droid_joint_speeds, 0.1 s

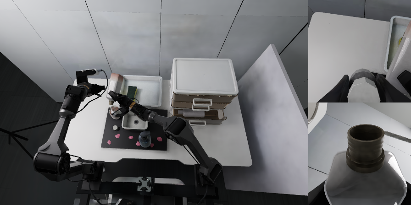R joints 51 139 -92 -8 -40 -110, 400 221 193, 55 83 -1, -36 24 90, 67. L joints -5 79 -74 13 55 -22, 368 308 299, 59 12 -80, 20 -98 0, 32. Camera -86 -45 1047, 46 3 -89, 4 -100 -1

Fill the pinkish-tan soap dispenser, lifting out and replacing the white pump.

[0.00, 0.01, -0.02, 0.00, 0.01, 0.00, 0.43, 0.00, 0.00, 0.00, 0.00, 0.00, 0.00, 0.78]
